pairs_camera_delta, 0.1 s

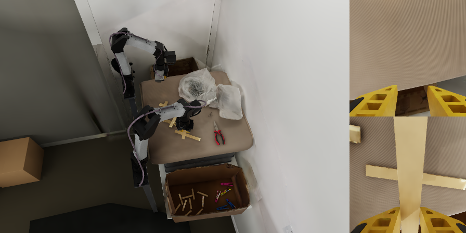R 59 81 1363, 4 52 85, 98 13 -13, 17. L -95 -275 1598, -1 55 84, -100 -6 2, 32. Camera 1262, 0 -54 -84

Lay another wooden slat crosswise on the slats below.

R: position x=-20 y=-23 z=+3 rotation rx=+1.0 ry=+7.9 rz=+13.2 grip=-4 | L: position x=+0 y=+0 z=+0 rotation rx=+0.1 ry=+0.0 rz=+0.0 grip=+1
